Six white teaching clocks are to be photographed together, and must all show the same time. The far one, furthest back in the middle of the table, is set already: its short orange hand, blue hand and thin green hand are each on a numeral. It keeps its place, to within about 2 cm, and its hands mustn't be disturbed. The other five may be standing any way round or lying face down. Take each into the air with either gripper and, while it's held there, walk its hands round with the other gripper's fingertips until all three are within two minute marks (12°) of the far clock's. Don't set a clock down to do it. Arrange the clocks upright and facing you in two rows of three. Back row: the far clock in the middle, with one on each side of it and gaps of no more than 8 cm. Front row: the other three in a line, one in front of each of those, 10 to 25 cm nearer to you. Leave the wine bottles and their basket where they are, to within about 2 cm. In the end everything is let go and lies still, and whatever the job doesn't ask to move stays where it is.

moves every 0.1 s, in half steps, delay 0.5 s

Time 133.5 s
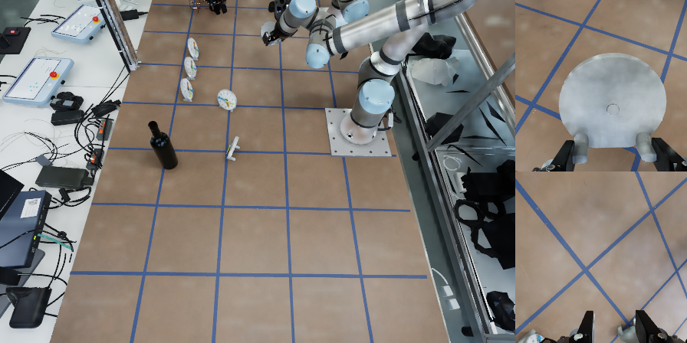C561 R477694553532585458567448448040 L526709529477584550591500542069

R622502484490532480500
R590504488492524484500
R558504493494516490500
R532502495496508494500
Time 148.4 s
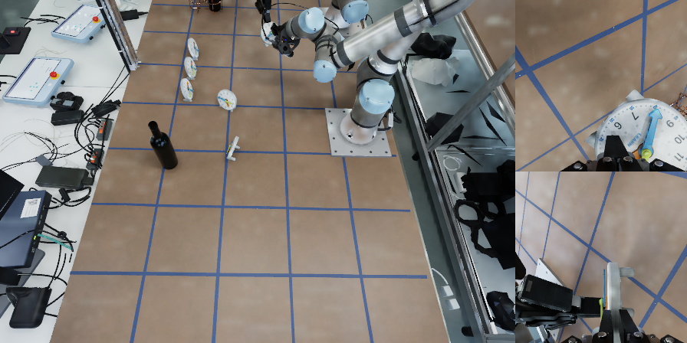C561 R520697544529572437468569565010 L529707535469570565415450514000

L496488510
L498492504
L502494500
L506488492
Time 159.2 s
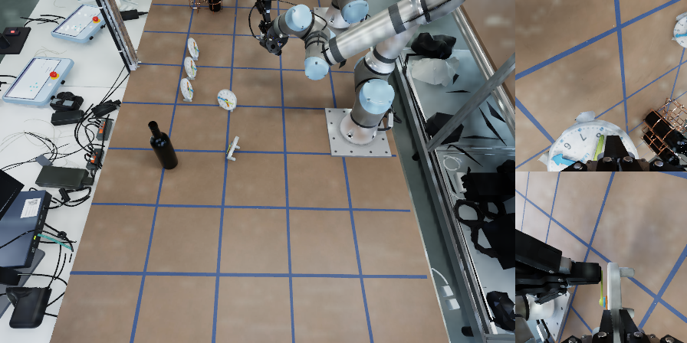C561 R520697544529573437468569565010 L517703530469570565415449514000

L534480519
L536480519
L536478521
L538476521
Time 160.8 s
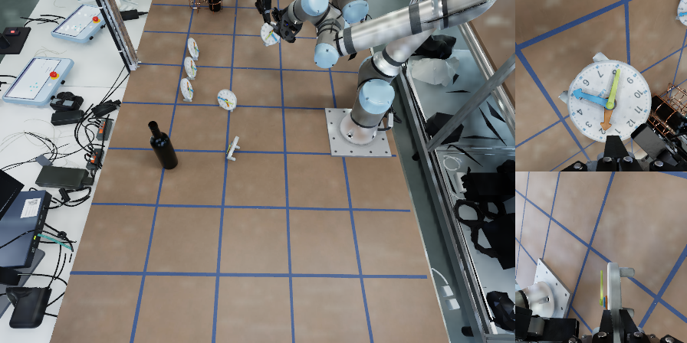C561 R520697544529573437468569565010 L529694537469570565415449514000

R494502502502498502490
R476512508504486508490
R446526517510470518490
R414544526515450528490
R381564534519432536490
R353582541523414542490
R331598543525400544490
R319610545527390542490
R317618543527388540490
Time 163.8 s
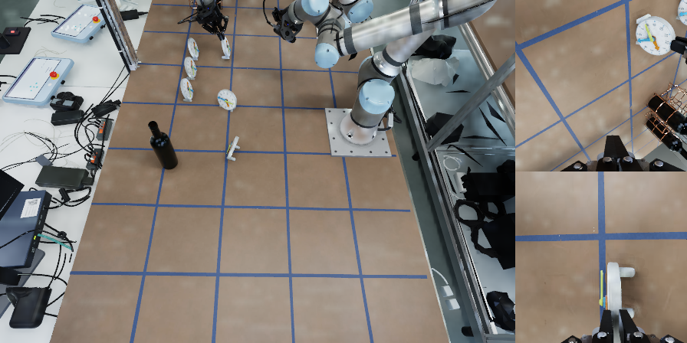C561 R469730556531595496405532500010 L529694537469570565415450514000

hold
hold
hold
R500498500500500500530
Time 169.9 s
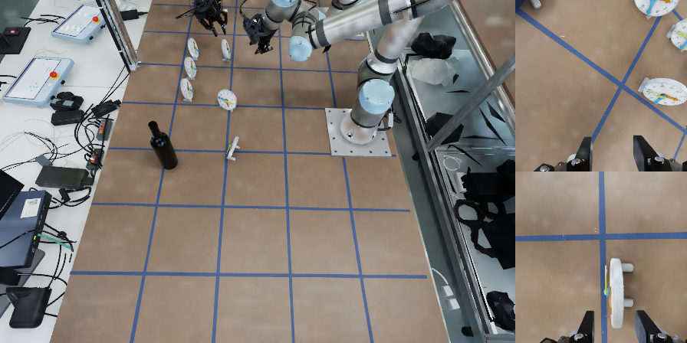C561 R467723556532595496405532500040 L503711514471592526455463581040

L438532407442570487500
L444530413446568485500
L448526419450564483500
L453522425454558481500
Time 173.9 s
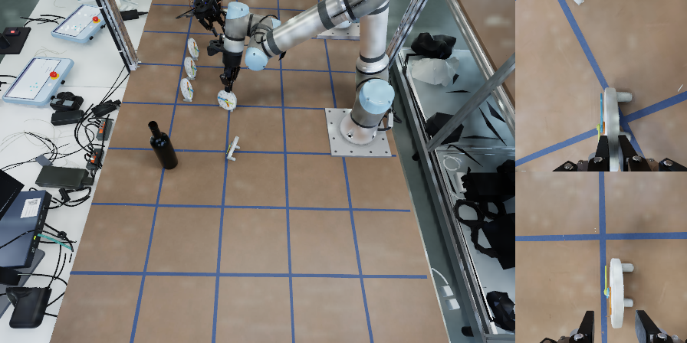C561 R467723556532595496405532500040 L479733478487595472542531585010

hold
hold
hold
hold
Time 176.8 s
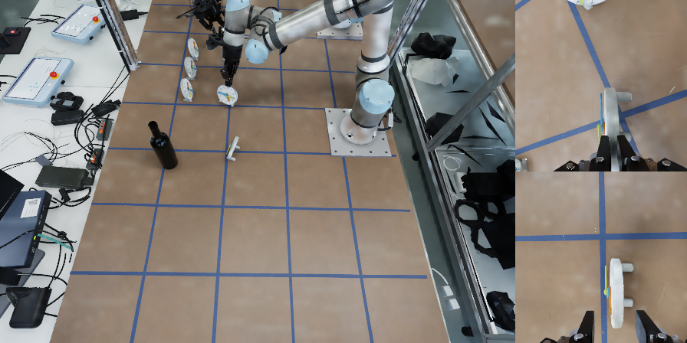C561 R467723556532595496405532500040 L480726480488596475534528590010

L521502540524432496490
L521500542524426494490
L523498546524422492490
L525496548524418490490
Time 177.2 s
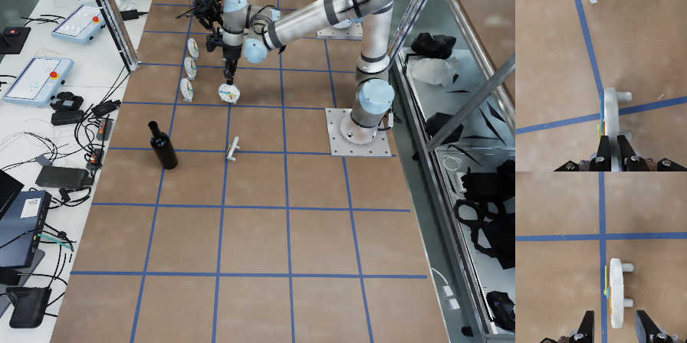C561 R467723556532595496405532500040 L481727483492598481515520597010

L525494550524414488490
L525490552524412484490
L527486554524408482490
L527482556524406478490
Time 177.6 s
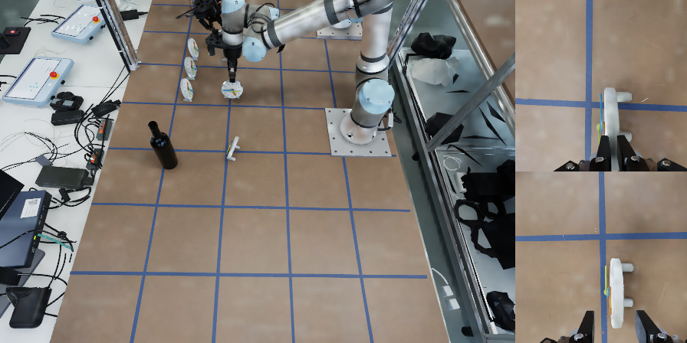C561 R467723556532595496405532500040 L484727489499600491483509598010

L527480556522404476490
L525476558519404472490
L525474558517402470490
L525470558515402466490
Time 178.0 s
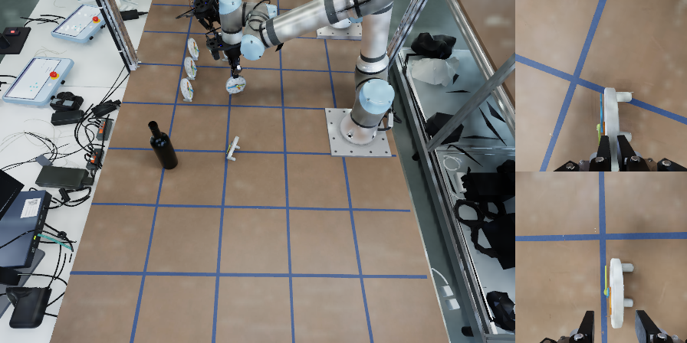C561 R467723556532595496405532500040 L487726495506600502449501586010

L523466558515402464490
L523464558513402462490
L521460556511404458490
L519458556511406456490
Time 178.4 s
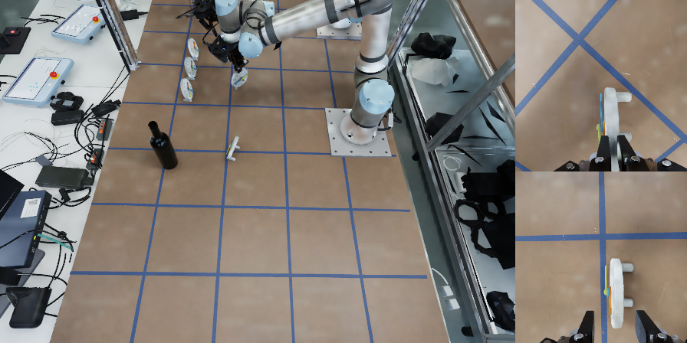C561 R467723556532595496405532500040 L490723501513598514423501564010

L517456554509408454490
L515454552507410452490
L513452550507412452490
L511452548505416450490
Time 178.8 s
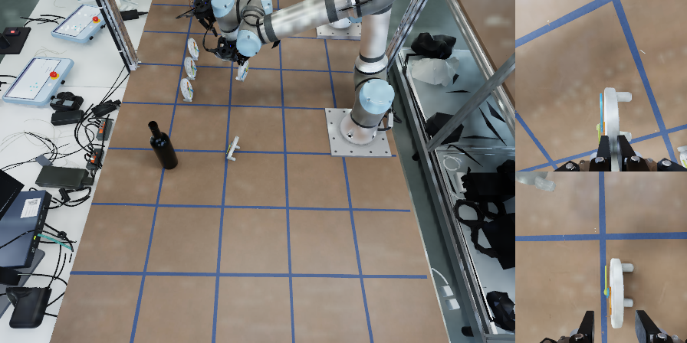C561 R467723556532595496405532500040 L493719508519595526405511528010

L509452546505420450490
L507452544503424450490
L507452542503428452490
L505454538503434452490
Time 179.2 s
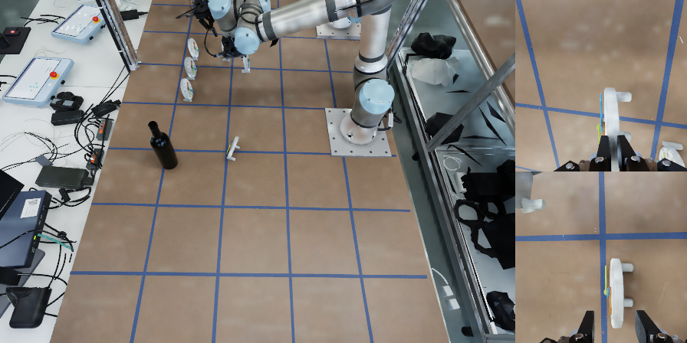C561 R467723556532595496405532500040 L495714515524589538405530492010

L503456534501438454490
L501458532501444456490
L501460528501448458490
L498464526501454462490
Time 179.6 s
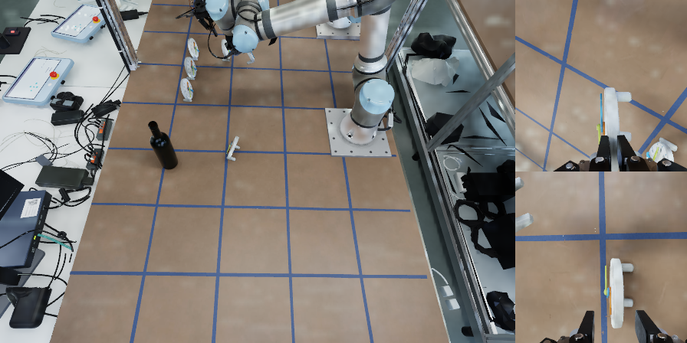C561 R467723556532595496405532500040 L497708520528583549421548463010

L498468522501460466490
L498472518499466470490
L498476514500470474490
L498482510500476480490
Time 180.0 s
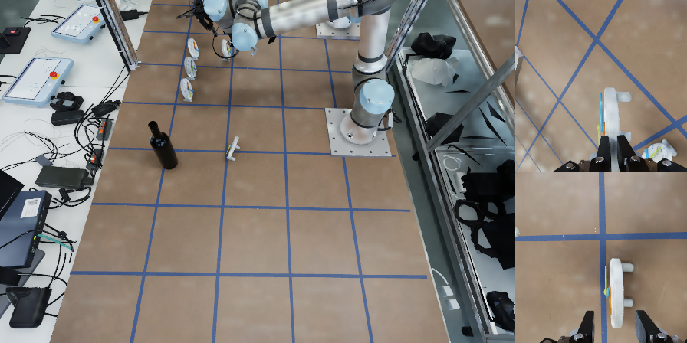C561 R467723556532595496405532500040 L497703525529577557442562446010

L498486508500484486490
L498492504500490490490
L498496502500494494490
hold
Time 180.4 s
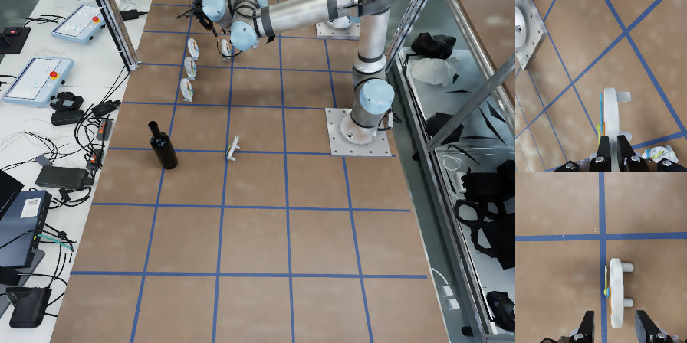C561 R467723556532595496405532500040 L497699527530573562461569439010

hold
hold
hold
R500500500498498502500
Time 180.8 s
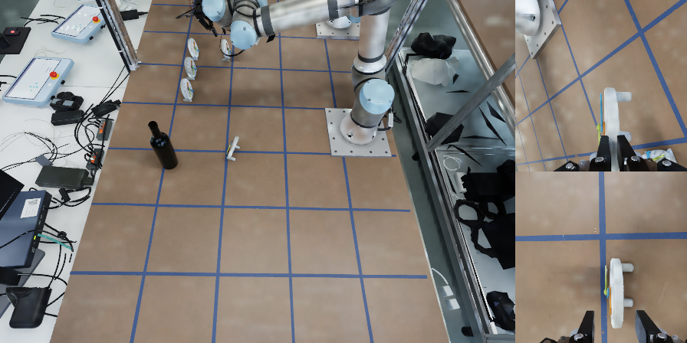C561 R467723556532595496405532500040 L497697528530571564469570436010

R502496496492494506500
R504492492482488512500
R506482486472478521500
R510474480463470531500
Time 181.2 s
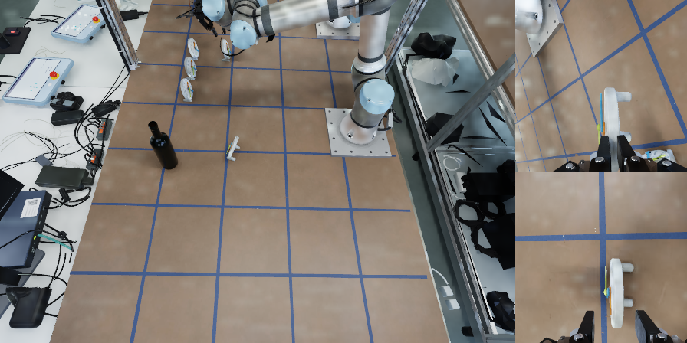C561 R467723556532595496405532500040 L497697528530571564470571436010

R516466476455460541500
R523456472449450551500
R533446469445442559500
R543438469445436569500
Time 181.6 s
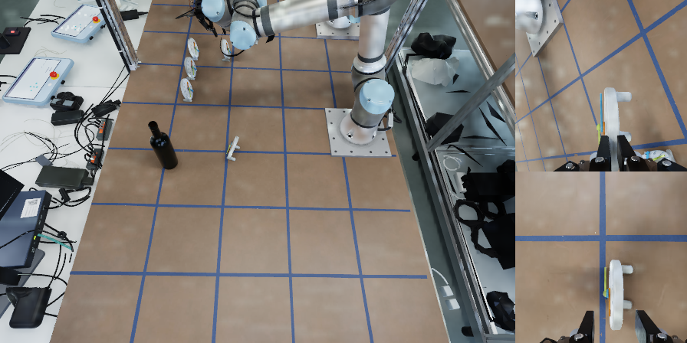C561 R467723556529595493404529496040 L497697528530571564470571436010

R557430469447432577500
R569424471452428583500
R581420470456428587500
R592420472462430589500
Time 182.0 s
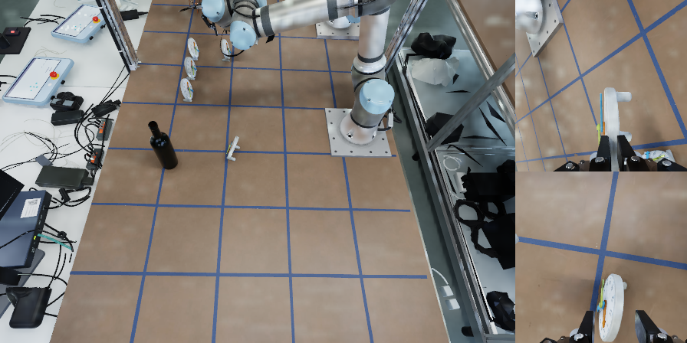C561 R469719553515596477404509475040 L497697528530571564470571436010

R598422476470434587500
R600428478476442582500
R594438482481450574500
R582448484485460562500
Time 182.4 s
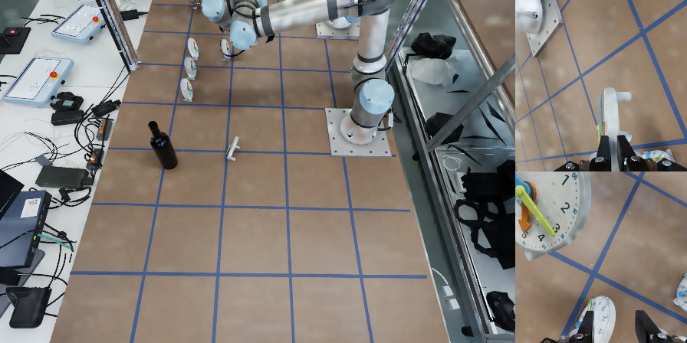C561 R476711549494590458417472451040 L497697528530571564470571436010

R562462489491470546500
R542476493495480530500
R524486496496488518500
R514492498498494510500
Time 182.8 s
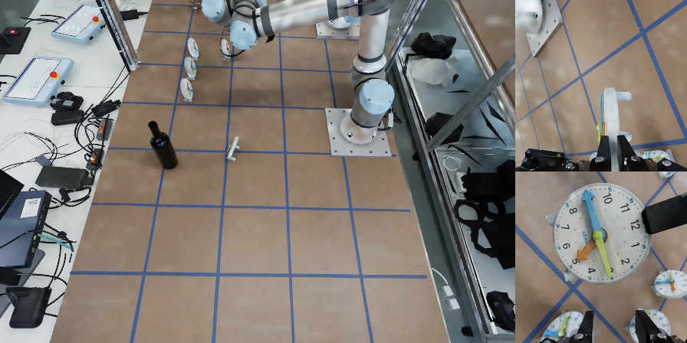C561 R489702546476577441452438438040 L497697528530571564470571436010

R506496500
R504496500
hold
hold
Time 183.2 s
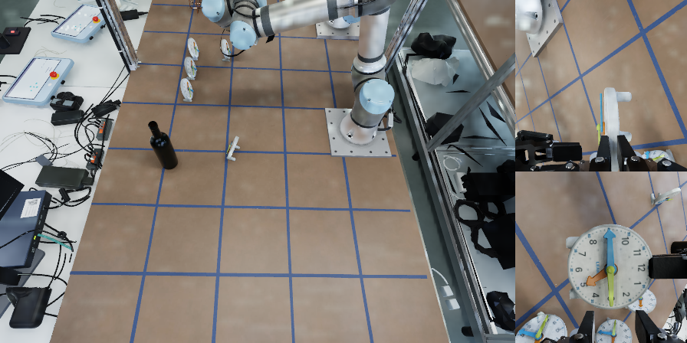C561 R494698545471572437468430436040 L497697528530571564470571436010

hold
hold
hold
hold
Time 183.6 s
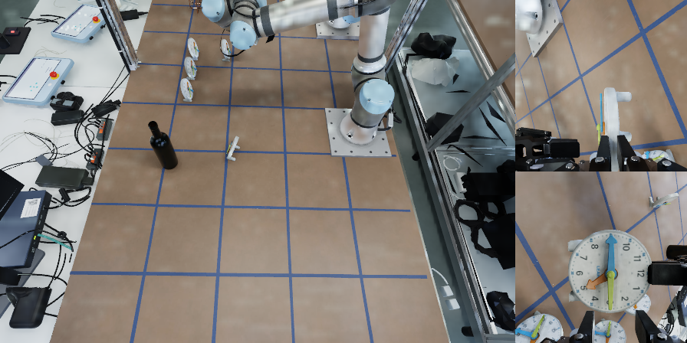C561 R495698545470571436470429436040 L497697528530571564470571436010

R508508498500500498460
R518516494500502498460
R526524492500502498460
R532528489
R532528489500502500470
R534528489500500500485
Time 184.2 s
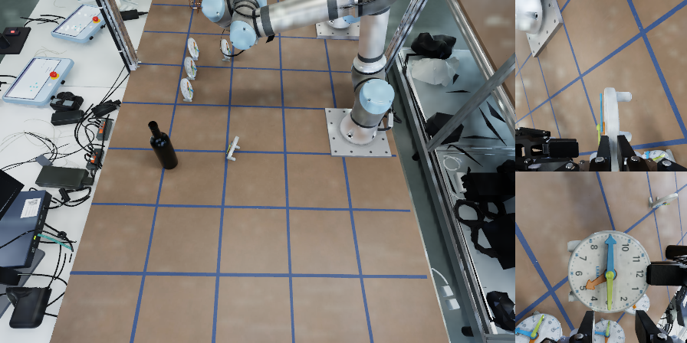C561 R495697545470570436470429436040 L497697528530571564470571436010

R536528489
R536530489
R538530489
R536530489
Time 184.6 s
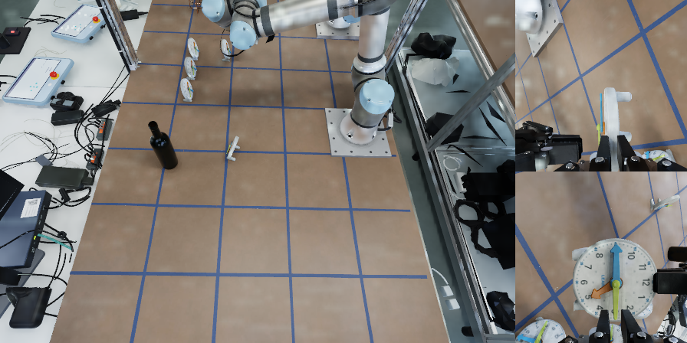C561 R499701544470571436469429437000 L497697528530571564470571436010

R526526490
R514522488
R504520486
R498522486
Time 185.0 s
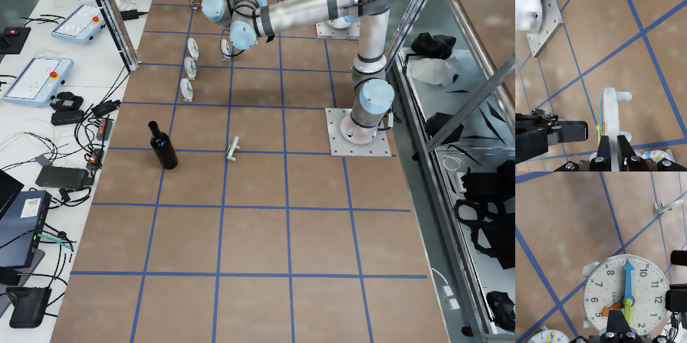C561 R502704542470570436469429437000 L497697528530571564470571436010

R496518488
R496514492
R490510500
R484508506
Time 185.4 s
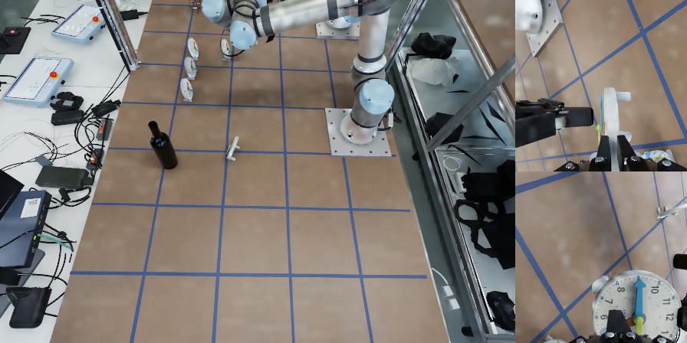C561 R505706541470570436470429437000 L497697528530571564470571436010

R476504508
R470500511
R466496507
R466492505
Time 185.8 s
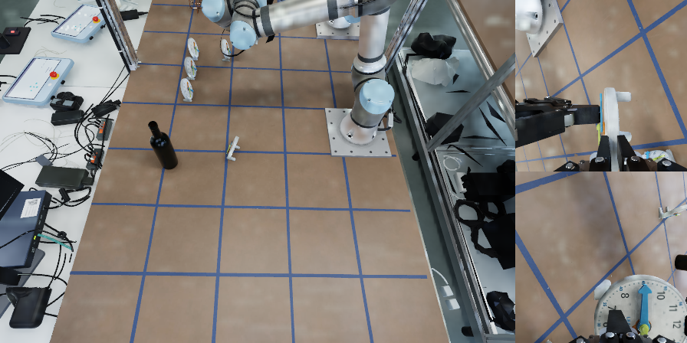C561 R505708540470570436469429437000 L497697528530571564470571436010

R466488501
R468484497
R470482493
R472480489
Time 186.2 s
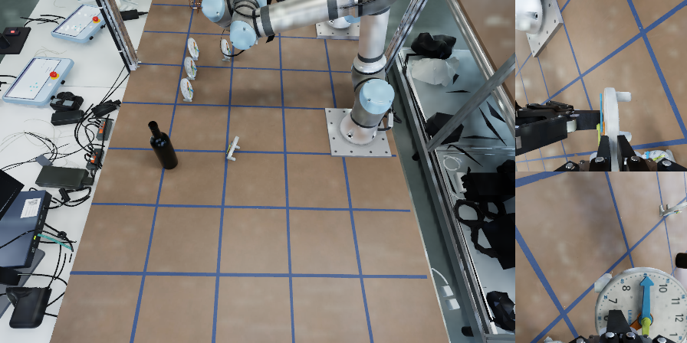C561 R502708541470571436469429436000 L497697528530571564470571436010

R476482488
R480486490
R486490492
R490494496
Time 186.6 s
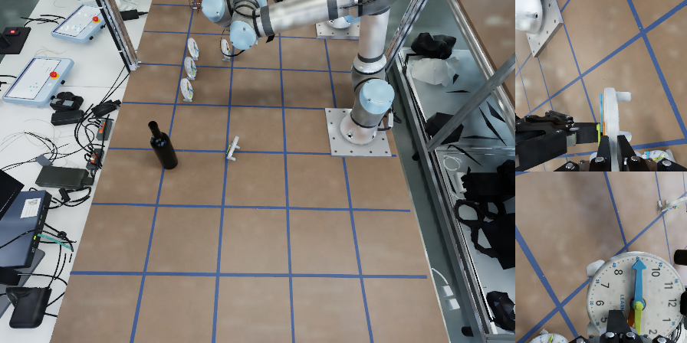C561 R498707541470570436469429436000 L497697528530571564470571436010

R494498500
R496498504
R500492510
R504486516
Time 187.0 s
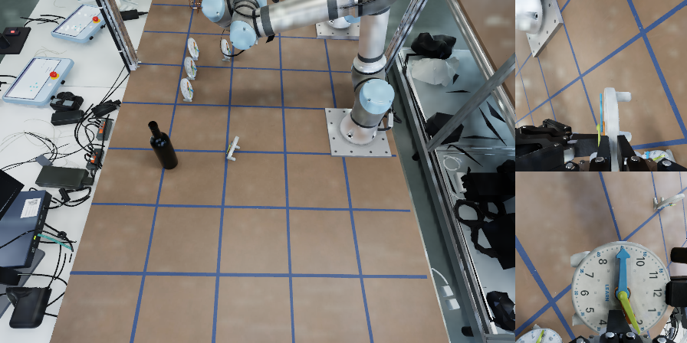C561 R495704540470570436469429437000 L497697528530571564470571436010

R512482508
R522482496
R530484485
R534486475
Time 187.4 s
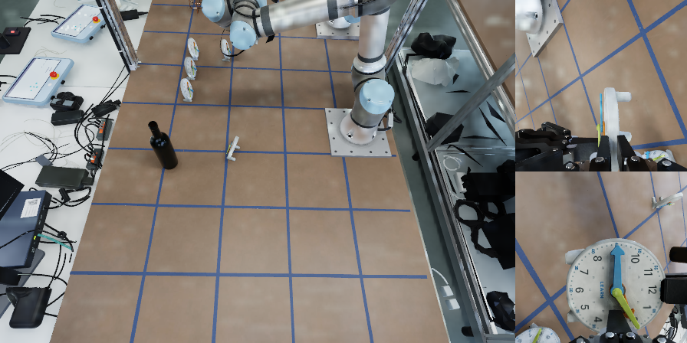C561 R495704540470571436469429436000 L497697528530571564470571436010

R530490477
R530490475
R532490473
R533488471
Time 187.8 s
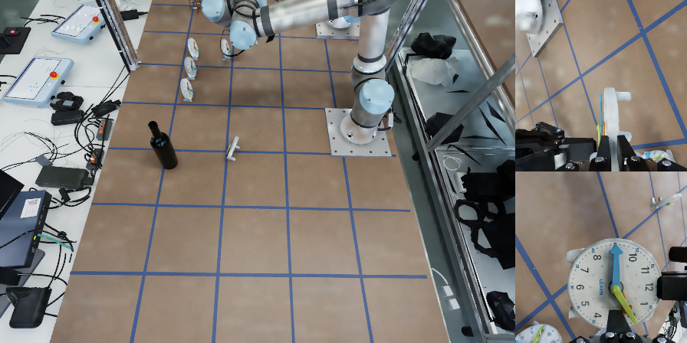C561 R496702540470570436469429437000 L497697528530571564470571436010

R535488469
R530490473
R520496478
R512502484
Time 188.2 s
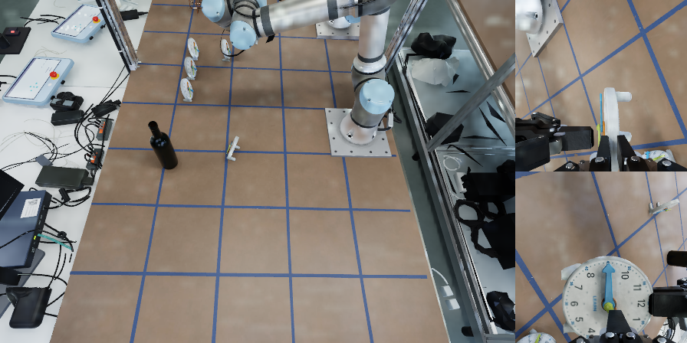C561 R500700538470571436469429437000 L497697528530571564470571436010

R504508486
R498512486
R498514488
R498514492
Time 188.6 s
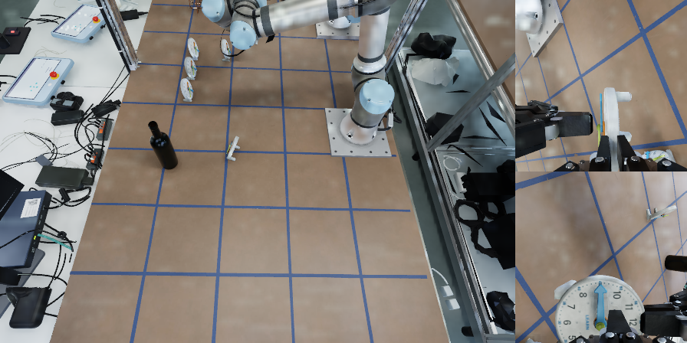C561 R504699534470571436469429437000 L497697528530571564470571436010

R504514498
R510516504
R516522510
R520526514
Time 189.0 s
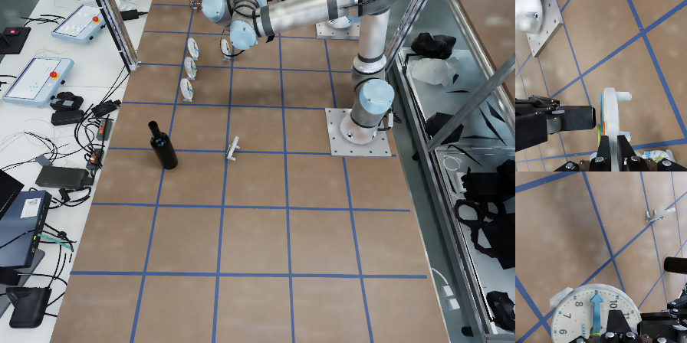C561 R504700532470570436469429437000 L497697528530571564470571436010

R516526518
R512526522
R506526524
R500524526
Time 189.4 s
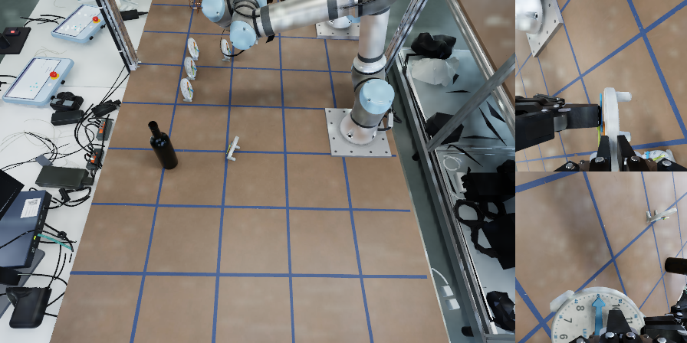C561 R505701532470571436469429436000 L497697528530571564470571436010

R498520522
R494518520
R490516518
R488514518
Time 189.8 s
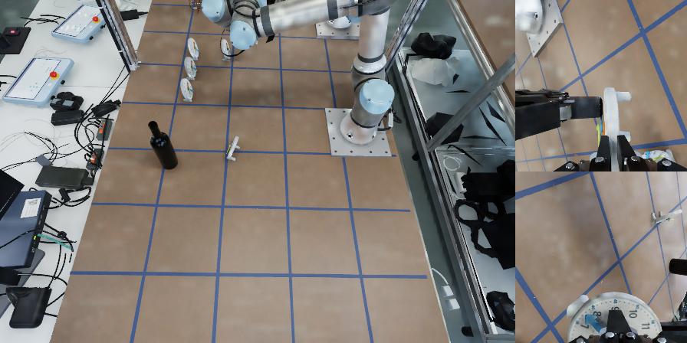C561 R507705535470571436469429436000 L497697528530571564470571436010

R488512518
R488512516
R490512516
R490512514
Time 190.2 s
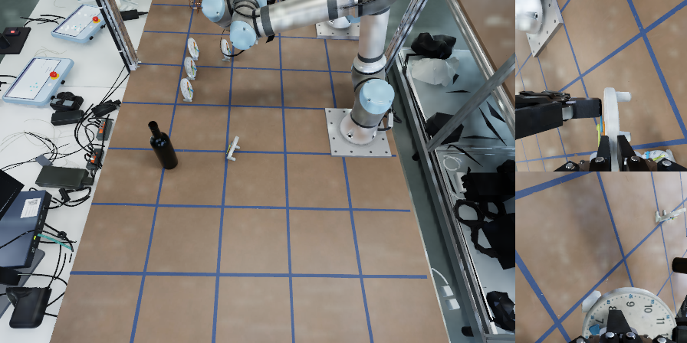C561 R507706537470570436469429436000 L497697528530571564470571436010

R492510512
R492510510
R494508508
R496508506
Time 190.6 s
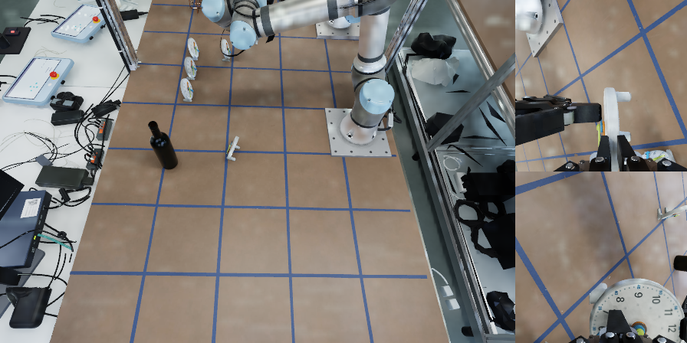C561 R505707539470570436470429436000 L497697528530571564470571436010

R496506506
R496506506
R500504506
R502504504
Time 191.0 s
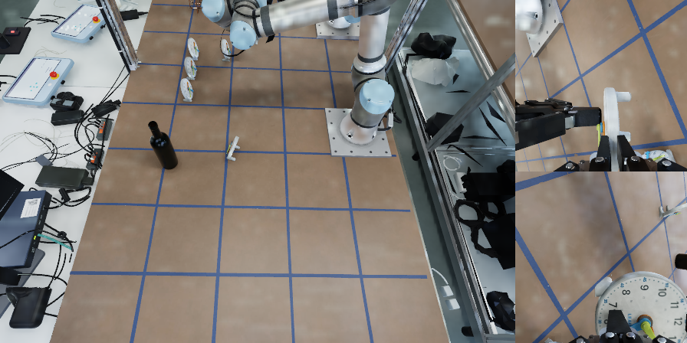C561 R504708541470570436470429436000 L497697528530571564470571436010

R504502504
R506496508
R508488514
R506488512
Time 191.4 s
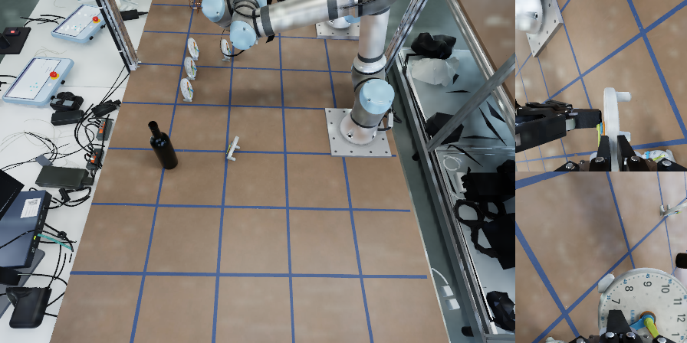C561 R504709541470570436470429436000 L497697528530571564470571436010

R504492510
R502496506
R502498502
hold
